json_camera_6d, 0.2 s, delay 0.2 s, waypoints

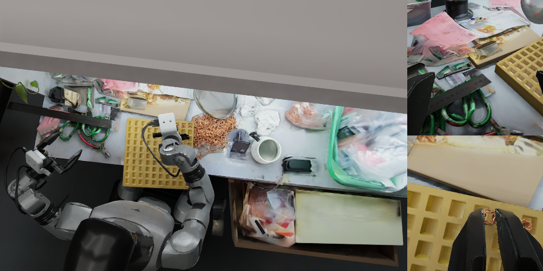R -111 -36 951, -11 -54 83, 99 -17 2, 10. L -405 23 839, 62 -72 32, 77 63 -8, 82. Camera 1011, 0 -7 -100
{"right": {"position": [-0.111, -0.036, 0.951], "rotation": [-0.125, -0.824, -0.552, 0.986, -0.166, 0.024], "gripper": 0.010}, "left": {"position": [-0.405, 0.023, 0.839], "rotation": [0.142, -0.302, -0.943, 0.773, 0.629, -0.084], "gripper": 0.082}}

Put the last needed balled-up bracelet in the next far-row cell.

{"right": {"position": [-0.120, -0.036, 0.967], "rotation": [-0.126, -0.824, -0.552, 0.988, -0.155, 0.006], "gripper": 0.000}, "left": {"position": [-0.405, 0.024, 0.838], "rotation": [0.142, -0.301, -0.943, 0.772, 0.629, -0.084], "gripper": 0.082}}
